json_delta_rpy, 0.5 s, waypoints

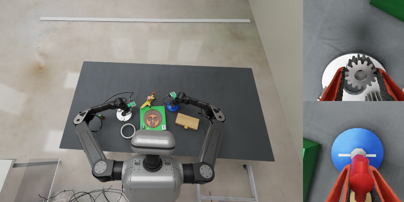R 505 -178 76, 18 6 -98, 41 -91 2, 22. L 443 223 56, 9 -15 -99, -88 -48 0, 42. Camera 78 5 1225, 37 1 -93, 3 -100 0

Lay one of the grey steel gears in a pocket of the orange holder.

{"right": {"position": {"x": -0.1, "y": -0.2, "z": 0.0}, "grip": 0.01}, "left": {"position": {"x": 0.6, "y": 0.4, "z": 21.4}, "rotation": {"roll": -0.1, "pitch": 0.0, "yaw": 0.3}, "grip": 0.00}}
